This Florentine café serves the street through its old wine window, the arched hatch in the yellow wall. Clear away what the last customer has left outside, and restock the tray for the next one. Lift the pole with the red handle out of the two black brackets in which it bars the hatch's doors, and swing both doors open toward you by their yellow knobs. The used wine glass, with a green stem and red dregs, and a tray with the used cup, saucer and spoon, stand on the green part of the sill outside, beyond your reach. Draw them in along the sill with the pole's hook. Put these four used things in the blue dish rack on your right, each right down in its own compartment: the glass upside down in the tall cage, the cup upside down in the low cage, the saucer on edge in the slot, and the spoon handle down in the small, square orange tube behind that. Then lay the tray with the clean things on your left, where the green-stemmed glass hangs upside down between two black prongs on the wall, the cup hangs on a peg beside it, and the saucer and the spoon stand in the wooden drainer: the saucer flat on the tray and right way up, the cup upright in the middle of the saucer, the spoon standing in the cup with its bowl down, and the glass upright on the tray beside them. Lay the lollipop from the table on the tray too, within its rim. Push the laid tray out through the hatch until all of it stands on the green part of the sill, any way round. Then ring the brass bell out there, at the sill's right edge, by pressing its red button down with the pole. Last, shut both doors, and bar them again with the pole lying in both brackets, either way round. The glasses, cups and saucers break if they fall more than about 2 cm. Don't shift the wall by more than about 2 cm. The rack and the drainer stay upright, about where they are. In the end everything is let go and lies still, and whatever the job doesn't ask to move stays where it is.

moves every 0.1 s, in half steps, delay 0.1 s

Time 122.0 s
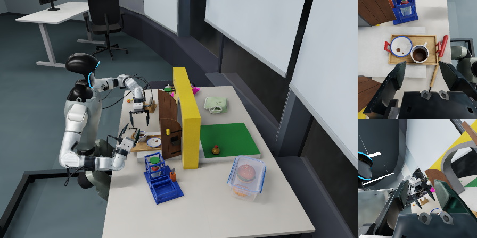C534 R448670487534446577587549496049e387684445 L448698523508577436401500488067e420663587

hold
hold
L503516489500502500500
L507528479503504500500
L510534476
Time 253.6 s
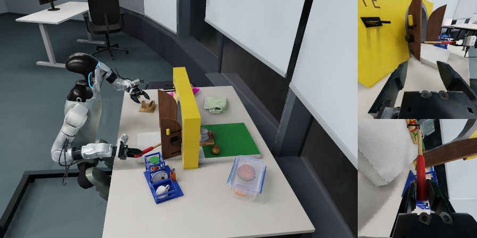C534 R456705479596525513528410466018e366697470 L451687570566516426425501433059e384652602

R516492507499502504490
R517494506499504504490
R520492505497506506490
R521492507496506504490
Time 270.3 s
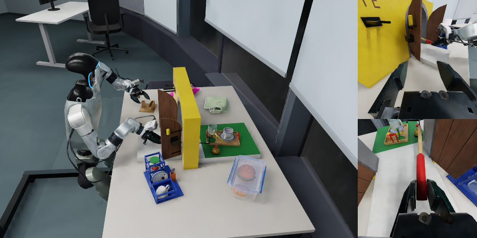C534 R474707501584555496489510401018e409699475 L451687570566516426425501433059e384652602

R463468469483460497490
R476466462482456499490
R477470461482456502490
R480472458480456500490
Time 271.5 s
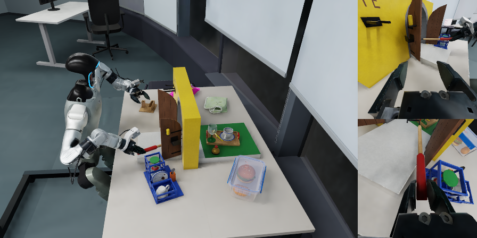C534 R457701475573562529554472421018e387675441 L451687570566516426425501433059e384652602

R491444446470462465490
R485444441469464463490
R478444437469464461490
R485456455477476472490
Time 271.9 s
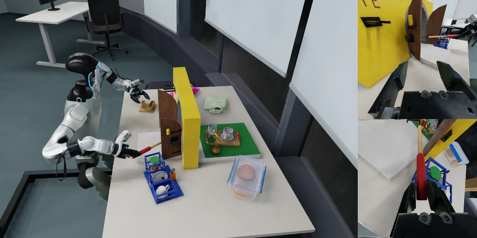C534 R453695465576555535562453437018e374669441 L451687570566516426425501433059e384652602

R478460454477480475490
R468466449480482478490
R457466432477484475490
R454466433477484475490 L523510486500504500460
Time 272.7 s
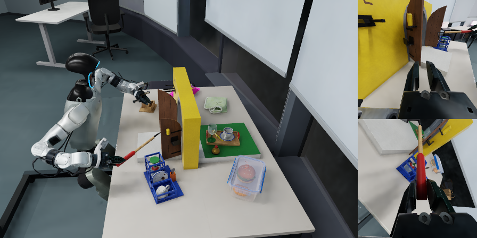C534 R440687446583541538555427458018e361672447 L459690563562513423422500437000e389663602

R471470435484500482490 L552524473504508501500
R468466418483502478490 L565526460500510500500
R475472439487502482490 L544526476503506503500
R488474441487504482490 L545526477504506501500
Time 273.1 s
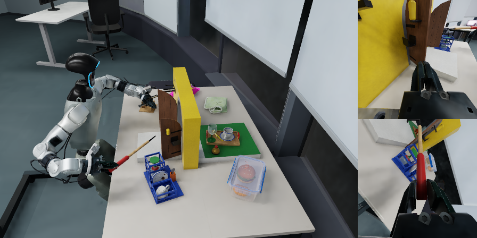C534 R436685435587536535547420463018e364674447 L468693558559512420419500441000e397672599

R499474438484506479490 L552524470503508500500
R505474424481510476490 L566526458500512500500
R500480443486508483490 L545520477503506500500
R517494466487506487490 L521512493
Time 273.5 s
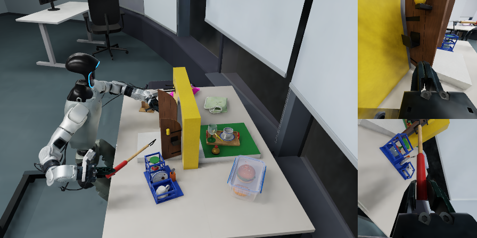C534 R437682425592527529536413467018e370677445 L478697552554512417416501445000e405677594

R534498486490502487490 L504502501
R544500490490502485490 L503494494
R524500493490500493490 L503494491
R517500497491500494490 L501492493
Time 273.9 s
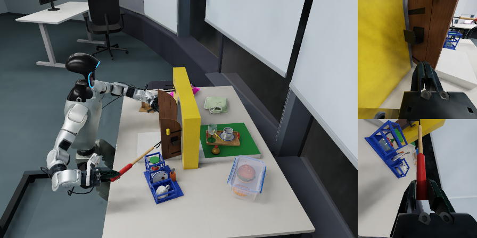C534 R443683424594520527528409469018e376680444 L478698552555514418417501445000e407678592

R517498500493500496490 L501494496
R523494503494500492490 L500496497
R517498500496500496490 L500496497
R514498500496500496490
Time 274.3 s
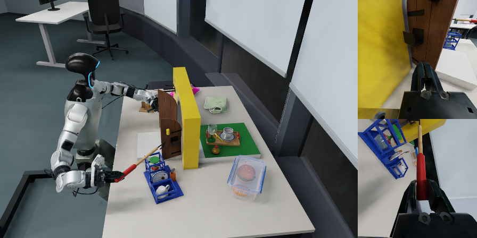C534 R447684425595518527526408470018e380681444 L478698552555513417417501445000e407678592

R513496501496500496490
R513494501494498494490
R513496501494498494490
R507494499496498496490
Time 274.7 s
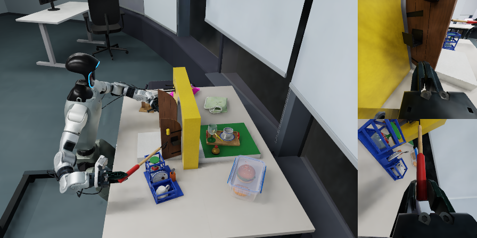C534 R450686425595517527525408470018e382682445 L478698552554513417416501445000e407678592

R503490497
R500490497
R500486497
R499484499494500497490
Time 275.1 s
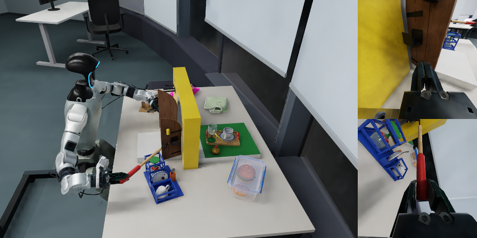C534 R450686425595516527525408470018e383683445 L478697552554513417416501445000e407678592

R499484499494500497490
R499486499
R499496496
hold
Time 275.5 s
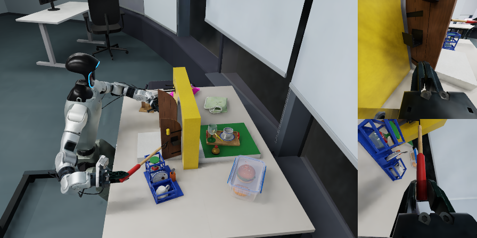C534 R450685425595516527524407472018e383682445 L478697552554513417416501445000e407678592

hold
hold
hold
R494496514497500497490 L496500484
R489496528496502496490 L490500470
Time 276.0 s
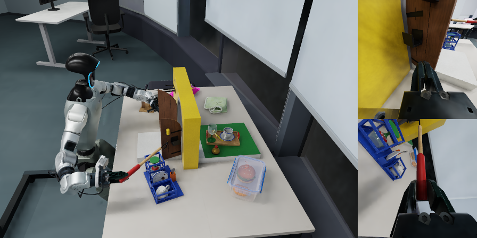C534 R450684425595516527523407472018e381683446 L478697551555513417416502445000e407678592

R485494541494502494490 L485502452501494501500
R483494545494502494490 L483506444501486504500
R485490552493498496490 L490506434500478503500
R485492561493496496490 L494504427499472501500
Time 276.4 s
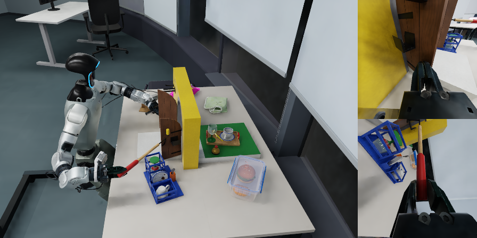C534 R447684433596514526521405475018e375687450 L476697543561514422421502439000e406678593

R494492567493494496490 L506504425499470501500
R501492568494496497490 L514504426499470501500
R513494566494496497490 L528504432501468501500
R522496566496496499490 L536502437503466500500
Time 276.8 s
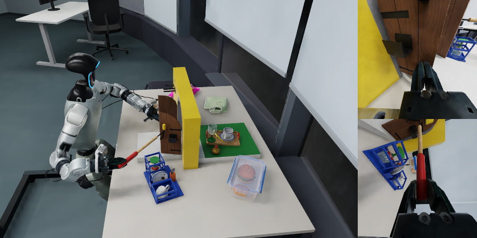C534 R446682444595513528519404480018e371691455 L479697531575513435434501425000e408681589

R533498561494496500490 L548504449503466500500
R540498556496496499490 L553504457500466500500e540532433
R550498549496496499490 L561506475503466500500e535526433
R554500542497496500490 L564504487503468500500
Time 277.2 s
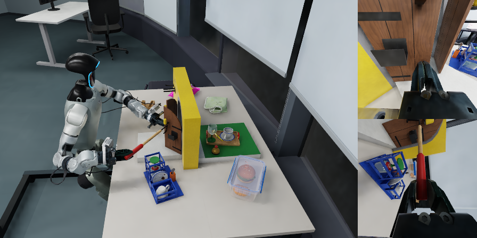C534 R453680454594512531518403485018e374694457 L488697521585513450449500414000e415685580

R538502527 L544502501504478499500
R536504518499498501490 L531504503503484500500
R535504515497498500490 L523502503501488499500
R538500515 L523498497501490499500
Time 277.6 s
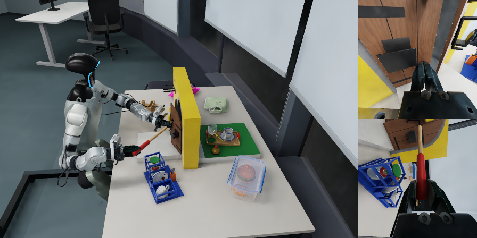C534 R460679458594513533517402488018e379695457 L495697521591514460460502409000e418687573

R527504510499498501490e517496491 L514498497501494499500
R521504507e514496491 L507496499
R523504505 L501496496
R521504504 L500496494
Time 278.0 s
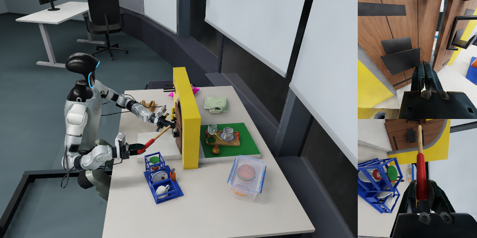C534 R464679459593513534518402489018e383695456 L496697522592514463462502407000e419687571

R516504501 L500496494
R514502503500500500490 L500496494
R517502503 L500498494
R520500505 L499498496
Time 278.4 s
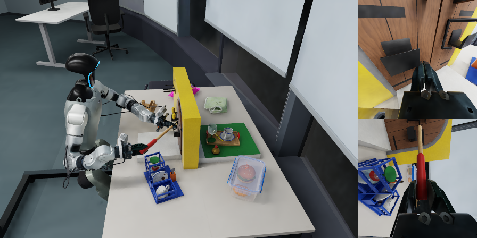C534 R466679459593513534518402490018e385695455 L496697521592514463462502407000e419687571

R518502504
R514502503
R510502501
R506500500
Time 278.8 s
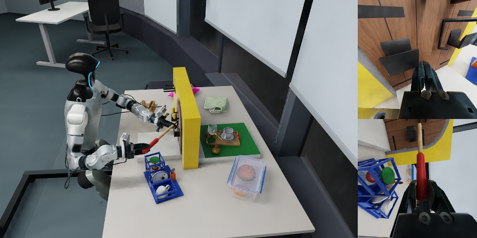C534 R468679460593514534518402490018e387694455 L496697521592514463462502407000e420687571

R506500500
R506500500
R506500500
R504500501
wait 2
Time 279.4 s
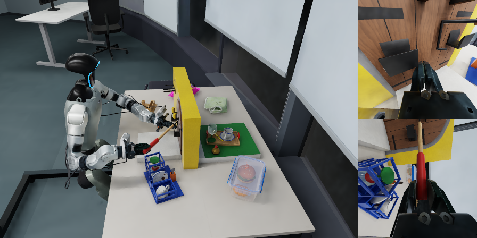C534 R468680460593514534518402490018e387695455 L496697521592514463462502407000e419687571

hold
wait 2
L472502497
L442502493
L439502491
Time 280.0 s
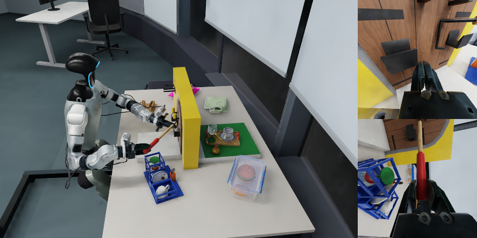C534 R469679460593514534518402489018e387695455 L493697521592514464463502407000e418687572

L445494479511508491536
L450486471521512484536
L454484466530516479526
L461484462532516479507
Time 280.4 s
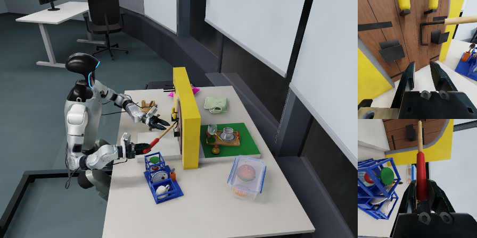C534 R469679460593513534518402489018e387695455 L484694517591510459458514410034e417687575

L471480463535516476500
L473482465535518476500
L473484468535518476500
L473484468534516477500
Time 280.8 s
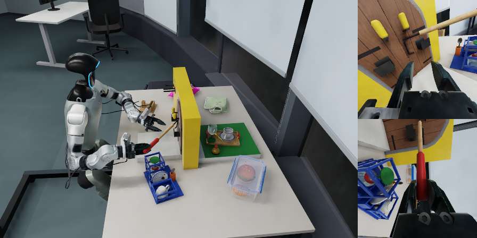C534 R469679460593513534518402489018e387695455 L479689510587505451453539421035e419684575

L473484465534516477500
L474484466535516476500
L476484468535516476500
L476486468535516476500
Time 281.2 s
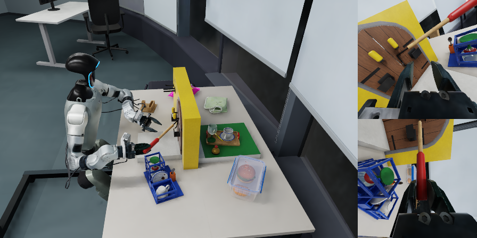C534 R469679460593513534518402489018e387695455 L474685503582503442453561436035e423680574

L477486469535516478500e515480490
L476486468535516478500
L477482469534516477500
L477482469534516474500
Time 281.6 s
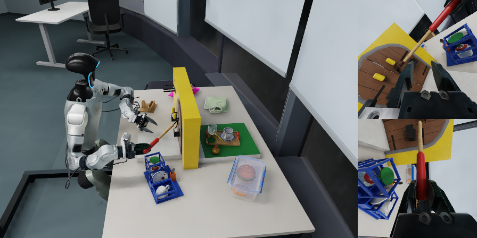C534 R469679460593513534518402489018e386695455 L470681497575504434457578455035e426674572

R470500496 L477484469535516476500
R448502493 L480486472532514479500
R449500495 L489494483523508486500
R468486516493488496490 L487494482523508486500
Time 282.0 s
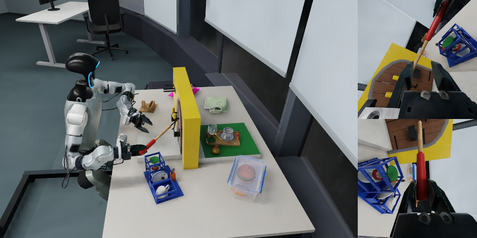C534 R462680459594514533518402489018e383694455 L465678492569506428465590475035e430667569

R480480528487480496490 L487488479525510483500
R488486527487482499490 L490488482521508484500
R497488523489486500490 L496496490515504490500
R504492518492488503490 L499498493511502491500
